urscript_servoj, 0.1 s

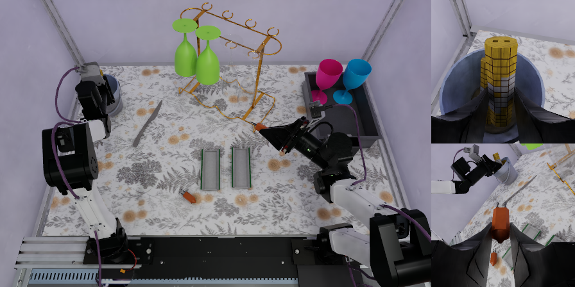R joints 11 65 20 52 -39 46, 289 -123 227, 65 76 9, 61 -44 -66, 20. L joints 11 110 59 39 -1 0, 529 421 127, 95 23 -19, 23 -97 -1, 30. Camera -173 11 945, 50 1 -86, 1 -100 -1
servoj([0.1867, 1.1428, 0.3474, 0.9137, -0.6728, 0.7995]) # right
rq_move(199) # right
servoj([0.2001, 1.9190, 1.0261, 0.6861, -0.0194, -0.0044]) # left
rq_move(171) # left

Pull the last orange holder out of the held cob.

rq_move(255) # right
servoj([0.1859, 1.9157, 1.0104, 0.7978, -0.0405, -0.0184]) # left
rq_move(127) # left
